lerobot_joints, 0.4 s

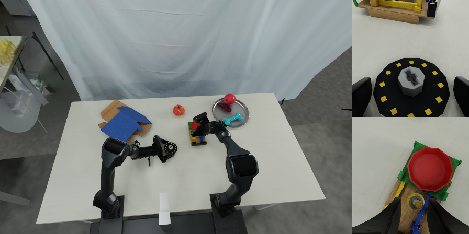R joints -19 97 -58 20 30 -34, 385 -190 119, 44 22 -87, 46 -89 0, 28. L joints -28 124 -42 53 -53 -14, 317 -11 13, 32 -82 -47, -93 -37 1, 90. Camera -149 -11 1054, 56 -4 -83, -3 -100 3
{"right_j1.pos": -19.4, "right_j2.pos": 96.7, "right_j3.pos": -58.0, "right_j4.pos": 19.6, "right_j5.pos": 30.2, "right_j6.pos": -34.4, "right_grip.pos": 28, "left_j1.pos": -28.2, "left_j2.pos": 123.6, "left_j3.pos": -41.9, "left_j4.pos": 52.6, "left_j5.pos": -53.3, "left_j6.pos": -14.0, "left_grip.pos": 90}

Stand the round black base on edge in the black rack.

{"right_j1.pos": -20.3, "right_j2.pos": 93.4, "right_j3.pos": -58.5, "right_j4.pos": 17.2, "right_j5.pos": 34.3, "right_j6.pos": -32.4, "right_grip.pos": 28, "left_j1.pos": -29.4, "left_j2.pos": 123.9, "left_j3.pos": -43.2, "left_j4.pos": 51.5, "left_j5.pos": -52.2, "left_j6.pos": -14.4, "left_grip.pos": 90}
